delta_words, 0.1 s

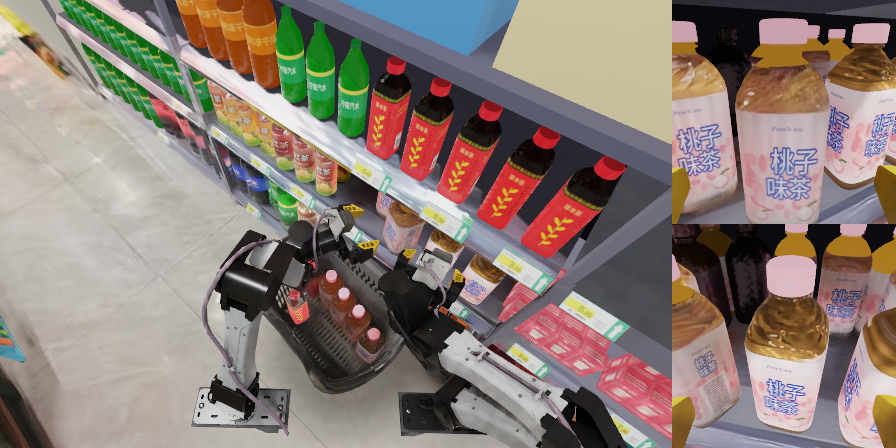R 229 716 369, 50 24 83, 86 -2 -51, 91. L 88 756 493, 93 -6 35, 35 -2 -94, 93. Camera 1405, 1 83 55, 100 -1 0

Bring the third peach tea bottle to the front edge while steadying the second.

R right 0 open 1 L down 1 away 1 tipaway 0 open 1
